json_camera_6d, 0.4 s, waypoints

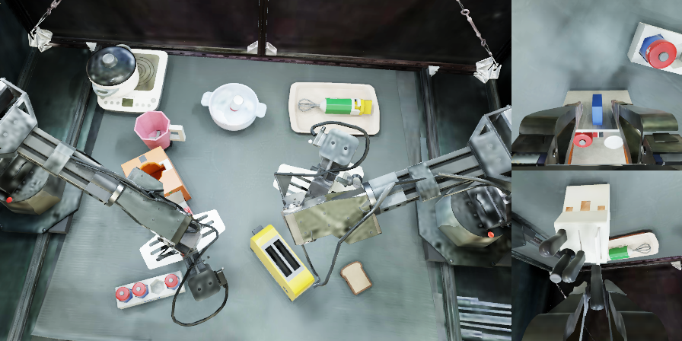R 136 15 751, 37 -28 89, -88 -42 23, 11. L -140 142 828, -8 29 95, -87 44 -21, 30. Camera 877, 2 -41 -91
{"right": {"position": [0.136, 0.015, 0.751], "rotation": [-0.311, 0.860, 0.404, -0.877, -0.424, 0.227], "gripper": 0.011}, "left": {"position": [-0.140, 0.142, 0.828], "rotation": [0.484, 0.847, -0.217, -0.871, 0.443, -0.213], "gripper": 0.030}}

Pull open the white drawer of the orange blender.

{"right": {"position": [0.139, 0.013, 0.761], "rotation": [-0.315, 0.862, 0.398, -0.879, -0.423, 0.222], "gripper": 0.000}, "left": {"position": [-0.141, 0.142, 0.828], "rotation": [0.486, 0.846, -0.220, -0.870, 0.444, -0.215], "gripper": 0.030}}
